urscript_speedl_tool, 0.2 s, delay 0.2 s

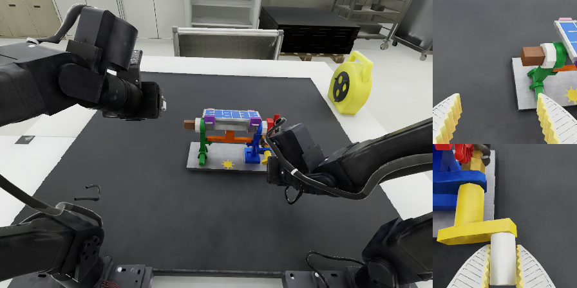R 187 443 430, 2 64 76, 100 -1 -2, 14. L -135 271 433, 15 63 76, 99 -10 -12, 49. Camera 522, 2 65 76, 100 -4 0

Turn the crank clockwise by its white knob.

speedl(in_tool([-0.002, 0.004, -0.002, -0.03, 0.00, -0.04]), a=5) # right
rq_move(227) # right
speedl(in_tool([0.000, 0.000, 0.000, 0.00, 0.00, 0.00]), a=5) # left
rq_move(110) # left
